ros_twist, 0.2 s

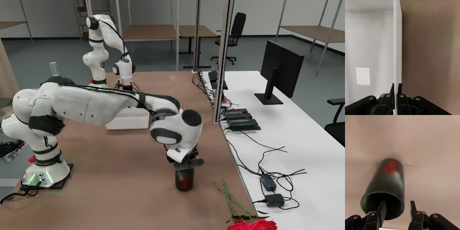R 657 -653 196, -7 40 -91, -98 -18 0, 44. L 311 139 79, 0 -11 -99, -3 99 -11, 4. Camera 594 -1415 886, 3 87 -50, 100 -4 0

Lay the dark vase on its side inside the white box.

right_twist: {linear: {x: -0.003, y: 0.003, z: 0.001}, angular: {x: -0.01, y: 0.02, z: 0.02}}
right_gripper: {position: 0.044}
left_twist: {linear: {x: 0.000, y: 0.000, z: 0.000}, angular: {x: 0.00, y: 0.00, z: 0.00}}
left_gripper: {position: 0.000}
